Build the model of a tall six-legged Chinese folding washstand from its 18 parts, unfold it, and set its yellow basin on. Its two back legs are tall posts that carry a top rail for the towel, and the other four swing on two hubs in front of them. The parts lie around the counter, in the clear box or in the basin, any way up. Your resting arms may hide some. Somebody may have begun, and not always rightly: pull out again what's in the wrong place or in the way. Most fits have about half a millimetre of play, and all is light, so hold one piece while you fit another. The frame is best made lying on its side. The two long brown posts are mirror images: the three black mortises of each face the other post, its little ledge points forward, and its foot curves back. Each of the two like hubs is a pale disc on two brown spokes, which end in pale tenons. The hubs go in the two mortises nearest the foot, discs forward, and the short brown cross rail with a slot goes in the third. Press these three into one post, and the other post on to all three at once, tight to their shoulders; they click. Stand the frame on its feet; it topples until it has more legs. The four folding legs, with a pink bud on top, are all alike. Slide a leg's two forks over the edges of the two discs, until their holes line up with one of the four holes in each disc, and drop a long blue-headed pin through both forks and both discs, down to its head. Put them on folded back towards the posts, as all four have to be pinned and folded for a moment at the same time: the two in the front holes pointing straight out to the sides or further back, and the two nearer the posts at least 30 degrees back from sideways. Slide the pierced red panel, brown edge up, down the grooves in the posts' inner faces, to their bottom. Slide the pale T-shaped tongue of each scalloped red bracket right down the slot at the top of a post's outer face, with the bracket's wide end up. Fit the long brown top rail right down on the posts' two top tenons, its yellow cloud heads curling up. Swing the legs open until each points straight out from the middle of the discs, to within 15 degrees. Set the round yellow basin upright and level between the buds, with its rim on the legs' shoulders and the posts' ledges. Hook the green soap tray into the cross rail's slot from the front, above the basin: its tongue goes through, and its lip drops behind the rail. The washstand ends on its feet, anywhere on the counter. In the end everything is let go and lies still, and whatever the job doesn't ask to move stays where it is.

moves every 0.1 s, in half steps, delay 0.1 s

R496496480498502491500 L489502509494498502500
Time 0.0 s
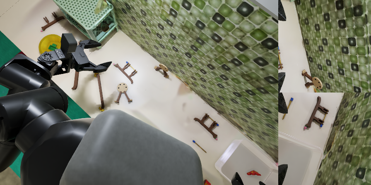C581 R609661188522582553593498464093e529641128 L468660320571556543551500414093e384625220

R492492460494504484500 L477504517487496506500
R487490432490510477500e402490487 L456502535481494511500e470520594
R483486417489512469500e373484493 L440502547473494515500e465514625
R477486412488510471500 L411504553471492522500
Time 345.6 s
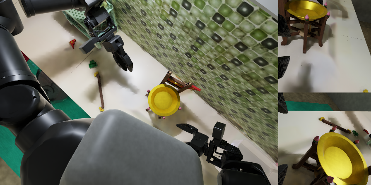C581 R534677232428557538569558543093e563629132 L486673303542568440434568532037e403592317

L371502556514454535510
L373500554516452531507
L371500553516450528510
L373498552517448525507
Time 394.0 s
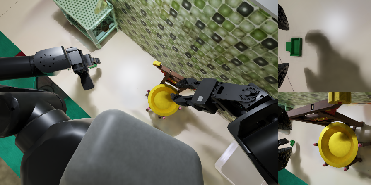C581 R532632271457586527448500415033e592555181 L433701321492597525404500471063e368598275

L495536512500502500500
L493544514
L492542512
L495536510
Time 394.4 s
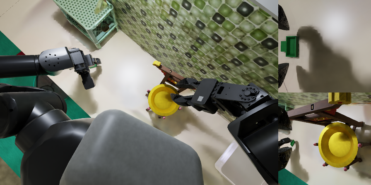C581 R532632271457586527448500415033e592555181 L433708323493597525404500471063e369599278

L498524507
L497518505
L500508503
hold
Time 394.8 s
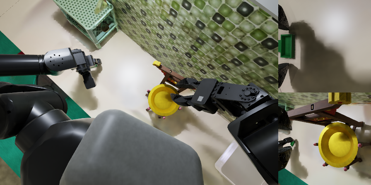C581 R532632271457586527448500415033e592555181 L432713324493597525404500471063e371600281

hold
hold
L501500502500502500460
L501500502500502500460
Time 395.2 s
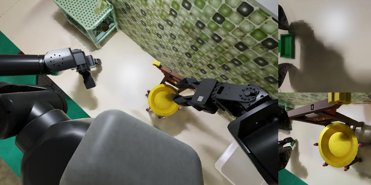C581 R532632271457586527448500415033e592555181 L432713324493597525404500472059e371600281

L500500500500500500460
L498500501500500500460
L498500501500500500460
L498500501500500500460
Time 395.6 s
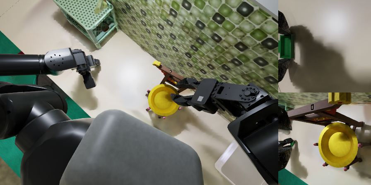C581 R532632271457586527448500415033e592555182 L432713324493597525404500472045e371600282

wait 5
R499490514503504495500
R498482528506510489500
R497470542508520488500
R499466548509530489500
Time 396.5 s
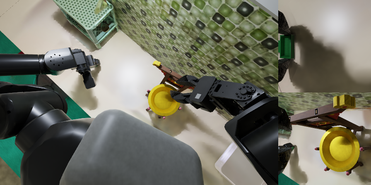C581 R532630274463587532442505418033e591553184 L432713325493597525404500472045e371600282

R503468540506542500500
R507474526503550513500
R515486511498556528500
R518494500496558541500
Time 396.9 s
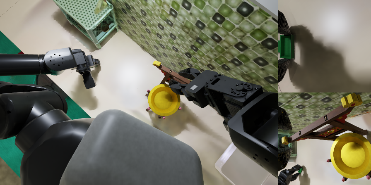C581 R532624281471585545420504441033e590550186 L432713324493597525404500472045e371600281

R523500496492560546500e530556443 L502488499
R521504490491558548500e526562438 L502476499
R516502491491556550500 L516454491497504497490
R516504488489554552500 L527440485495510497490
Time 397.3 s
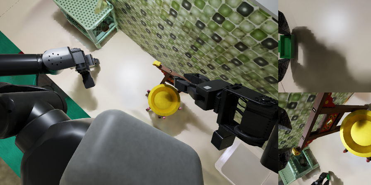C581 R536623281466576555406472480033e594560175 L432710324493597524404500472045e370599280

R516506488488552553500 L552426471490520495490
R516506488486550554500 L571420460483526493490
R516504488486548557500 L592416450481532490490
R516504488486548557500e495552439 L602414449482538489490
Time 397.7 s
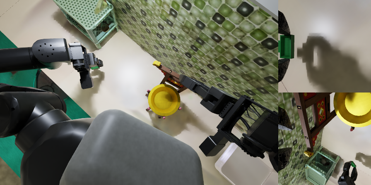C581 R540622280460566564424438517033e595569162 L443696315499599513401501486045e369596280

R515506490484544558500e491550444 L606414445484540485490
R511504488484542561500 L606414445486540483490
R513502491484540561500 L605416444486540483490
R512502490483538563500 L605416444486540483490
